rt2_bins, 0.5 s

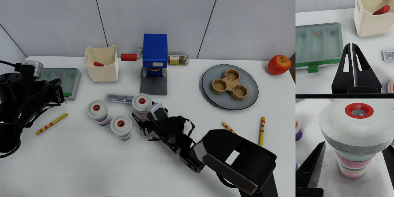R 362 29 53, 75 63 -21, 65 -76 0, 76. L 397 300 164, 88 -10 -46, -11 -99 1, 3. Camera 56 0 656, 50 2 -86, 3 -100 0

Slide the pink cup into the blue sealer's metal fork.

0 128 128 128 129 128 129 223 138 85 168 126 121 113 249
